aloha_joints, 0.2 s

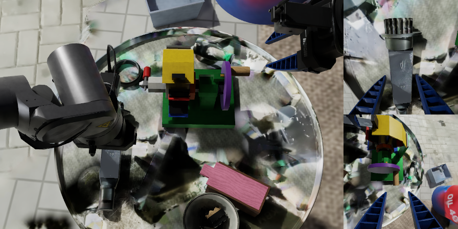R joints -83 -61 61 -67 67 -70 19, 523 -142 196, 17 53 -83, 98 1 21, 42. L joints -92 59 -97 -101 -91 -63 -153, 387 170 38, 6 0 -100, 1 -100 0, 57. Camera 126 34 797, 41 1 -91, 3 -100 0
[-1.600, 1.032, -1.685, -1.759, -1.587, -1.099, -2.663, 0.55, -1.448, -1.060, 1.066, -1.172, 1.175, -1.222, 0.327, 0.41]

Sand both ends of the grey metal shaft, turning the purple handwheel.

[-1.617, 1.044, -1.677, -1.775, -1.569, -1.119, -2.660, 0.56, -1.448, -1.060, 1.066, -1.172, 1.175, -1.222, 0.327, 0.41]
